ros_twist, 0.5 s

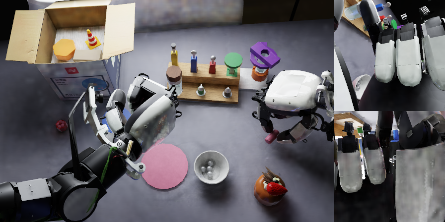R 441 -174 30, -52 49 -70, -68 -73 0, 12, tips 40 89 66, 43 52 70, 22 73 5, 37 71 -9, 48 71 -25. L 485 109 143, 58 22 -78, 40 -92 4, 23, tips 45 -95 69, 44 -46 72, 22 -72 11, 34 -72 -3, 47 -70 -18. Camera 136 -7 712, 47 7 -88, 1 -100 -8

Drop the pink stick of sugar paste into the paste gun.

right_twist: {linear: {x: -0.004, y: -0.005, z: 0.007}, angular: {x: -0.09, y: -0.09, z: -0.02}}
right_gripper: {position: 0.008}
right_thumb: {thumb_x: 0.000, thumb_y: 0.000, thumb_z: 0.000}
right_index: {index_x: 0.000, index_y: 0.000, index_z: 0.000}
right_middle: {middle_x: 0.000, middle_y: 0.000, middle_z: 0.000}
right_ring: {ring_x: 0.000, ring_y: 0.000, ring_z: 0.000}
right_little: {little_x: 0.000, little_y: 0.000, little_z: 0.000}
left_twist: {linear: {x: 0.000, y: 0.000, z: 0.000}, angular: {x: 0.00, y: 0.00, z: 0.00}}
left_gripper: {position: 0.029}
left_thumb: {thumb_x: 0.000, thumb_y: 0.000, thumb_z: 0.000}
left_index: {index_x: 0.000, index_y: 0.000, index_z: 0.000}
left_middle: {middle_x: 0.000, middle_y: 0.000, middle_z: 0.000}
left_ring: {ring_x: 0.000, ring_y: 0.000, ring_z: 0.000}
left_little: {little_x: 0.000, little_y: 0.000, little_z: 0.000}
